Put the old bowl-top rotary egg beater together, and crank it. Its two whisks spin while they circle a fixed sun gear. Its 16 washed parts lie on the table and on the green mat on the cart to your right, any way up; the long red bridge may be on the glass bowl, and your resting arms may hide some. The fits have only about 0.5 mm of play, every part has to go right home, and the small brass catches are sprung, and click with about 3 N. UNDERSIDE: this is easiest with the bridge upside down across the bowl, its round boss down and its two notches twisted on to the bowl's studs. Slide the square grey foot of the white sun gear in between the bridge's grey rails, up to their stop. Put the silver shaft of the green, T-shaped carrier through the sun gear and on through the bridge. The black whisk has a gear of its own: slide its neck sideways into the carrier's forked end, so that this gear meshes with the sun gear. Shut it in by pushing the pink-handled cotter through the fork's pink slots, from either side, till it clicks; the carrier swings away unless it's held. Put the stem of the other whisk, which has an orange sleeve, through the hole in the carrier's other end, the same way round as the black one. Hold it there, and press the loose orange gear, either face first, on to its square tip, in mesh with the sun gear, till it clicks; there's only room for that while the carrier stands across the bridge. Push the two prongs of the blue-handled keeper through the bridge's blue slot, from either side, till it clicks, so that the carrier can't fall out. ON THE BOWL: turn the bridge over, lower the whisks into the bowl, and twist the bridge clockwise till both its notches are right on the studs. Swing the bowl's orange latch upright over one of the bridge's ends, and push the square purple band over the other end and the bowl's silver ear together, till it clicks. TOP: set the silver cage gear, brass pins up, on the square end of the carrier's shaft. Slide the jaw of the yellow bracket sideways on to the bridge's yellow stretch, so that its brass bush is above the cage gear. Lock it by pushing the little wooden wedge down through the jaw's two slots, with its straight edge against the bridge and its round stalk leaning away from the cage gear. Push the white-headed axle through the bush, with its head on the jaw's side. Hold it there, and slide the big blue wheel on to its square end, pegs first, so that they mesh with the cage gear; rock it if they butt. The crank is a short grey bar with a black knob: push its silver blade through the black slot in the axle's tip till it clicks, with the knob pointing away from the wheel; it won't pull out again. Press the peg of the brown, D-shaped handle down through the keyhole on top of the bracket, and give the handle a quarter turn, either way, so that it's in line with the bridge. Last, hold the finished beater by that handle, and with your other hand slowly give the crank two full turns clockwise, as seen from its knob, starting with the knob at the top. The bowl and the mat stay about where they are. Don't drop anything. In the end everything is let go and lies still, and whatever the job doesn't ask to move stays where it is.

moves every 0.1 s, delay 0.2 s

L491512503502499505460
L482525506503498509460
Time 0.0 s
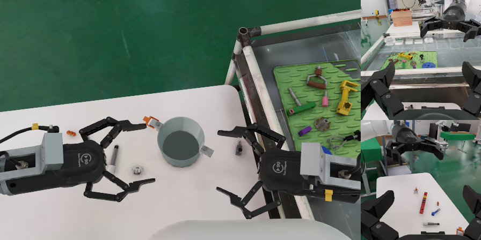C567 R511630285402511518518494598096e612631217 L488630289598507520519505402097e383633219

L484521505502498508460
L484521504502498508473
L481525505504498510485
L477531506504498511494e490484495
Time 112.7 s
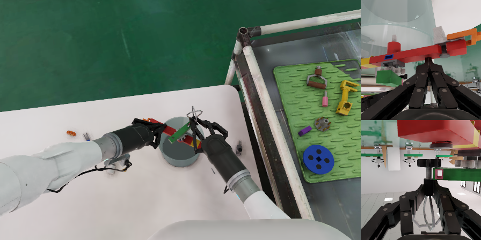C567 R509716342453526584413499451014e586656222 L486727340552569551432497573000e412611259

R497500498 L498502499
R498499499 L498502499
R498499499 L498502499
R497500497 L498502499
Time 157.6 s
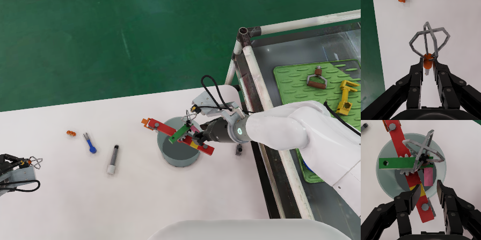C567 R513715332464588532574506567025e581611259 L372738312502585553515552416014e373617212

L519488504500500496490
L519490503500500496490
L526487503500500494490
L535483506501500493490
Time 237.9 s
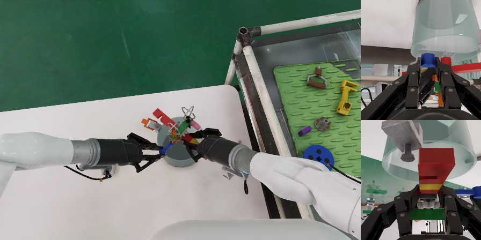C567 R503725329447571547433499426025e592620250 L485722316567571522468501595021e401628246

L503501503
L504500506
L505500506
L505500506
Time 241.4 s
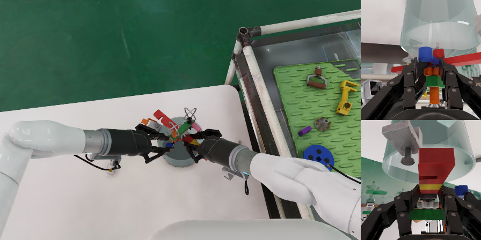C567 R504725328447571547433498426025e592620250 L490721322567570522468501595032e410628252

L487488498
L487489497
L487488497
L487489497
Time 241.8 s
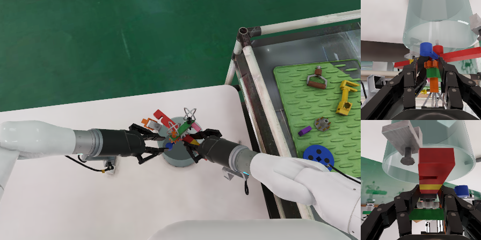C567 R504725328447571547433498426025e592620250 L486717321567570522468501595032e405625250

L491493499
L496497499
L499499499
L498500500
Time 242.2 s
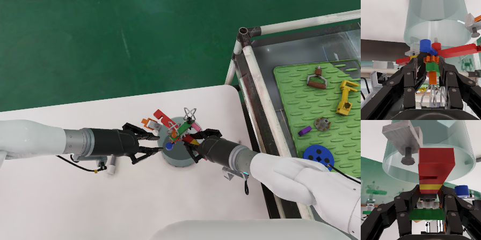C567 R504725328447571547433498426025e592620250 L483714320567570522468501595032e401623248

L497500501
L498500501
hold
hold
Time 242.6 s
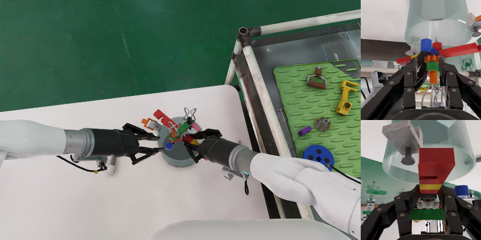C567 R504725328447571547433498426025e592619250 L483714320567571522468501595032e401623248

hold
R500484500 L500498502495494498500
R500469500 L500497503491488496500
R501473504 L500497503494492497500
R503479505501502504490 L501497504494492496500
R503483500498506508490 L501497504490487495500
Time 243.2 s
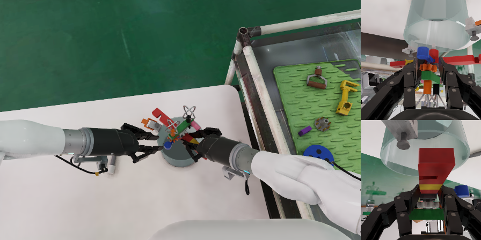C567 R503719328447571546433498426025e594617250 L482713321567570523459509591032e400623248

R501484502497509512490 L503495504489485494500
R499488504498510514490 L501497503489486494500
R499493504498511515490 L500497503489486493500
R500494505498512515490 L500497503488486493500
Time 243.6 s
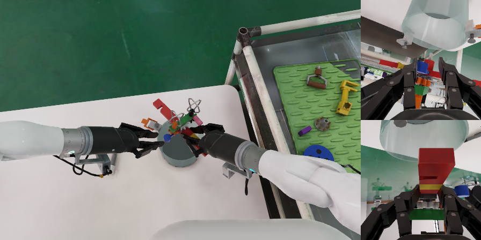C567 R502711329442564550427485434025e598617246 L483710323568568527444526578032e399622247

R498493506498512515490 L500497504488486493500
R497493506497512515490 L501497504488486493500
R496493507497511515490e501527482 L500496504489486493500
R496493507497510515490e498517490 L500497503489487493500
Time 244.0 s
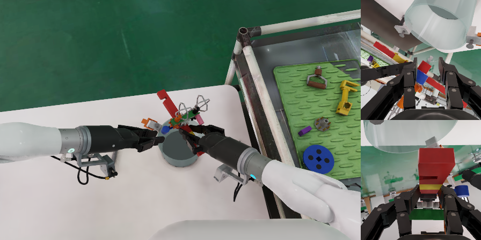C567 R501709331438554557422469445025e600624241 L483708325569566529434542562032e398623246

R496493507499507514490 L500497504488487493500
R494493508496508517490 L500497504488486493500
R492490508499506516490 L500496504488486493500
R490489508499506517490 L500495504489487492500
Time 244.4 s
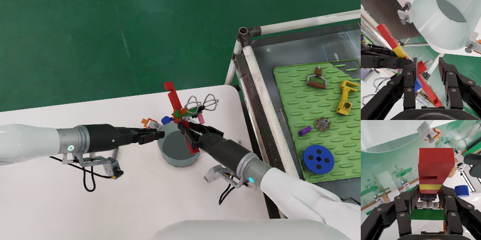C567 R500707334436542564425446461025e599630238 L483706327570564532429559537032e396622245

R491494504497505516490 L500496504488487492500
R491494504497505516490 L501496504488486492500
R494494502499503510490 L501496504488487492500
R495499498 L500496505488488492500
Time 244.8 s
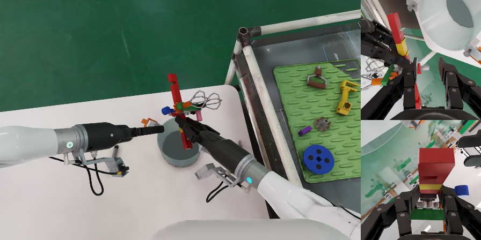C567 R498703338434531568436430469025e595634239 L482704329571561535431571516032e395622244

R498501498 L499497504488487492500
L502496503488487491500
L501496504488488491500
R498500499 L500499503488488492500
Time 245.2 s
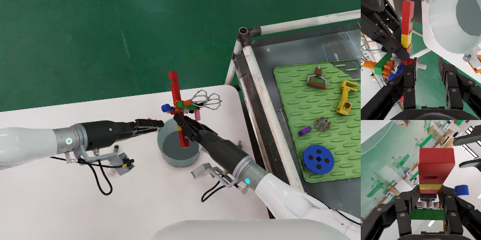C567 R497702338433527569439426471025e593636239 L483701331572558538441580488032e394622243

L501498503488488491500
L502497503488488491500
L500498504487487491500
L501498503488488491500
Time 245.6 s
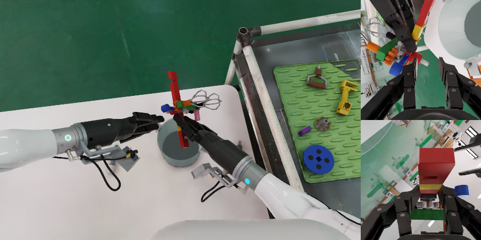C567 R497703338433527569439426471025e593636239 L483700333572556541454582468032e393622242

L501497504489488490500e498506495
L500499503488488490500
L501499503488488490500
L502498504488488490500
